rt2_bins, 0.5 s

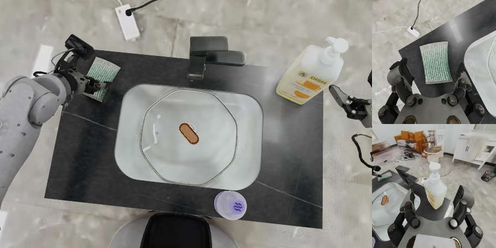R 511 -340 281, 85 49 -18, 50 -87 0, 102. L 540 309 58, 60 -24 -76, -44 -89 -7, 106. Camera 231 -4 900, 21 2 -98, 11 -99 0

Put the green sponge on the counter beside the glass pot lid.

0 128 128 128 128 128 128 38 133 125 109 128 128 128 32
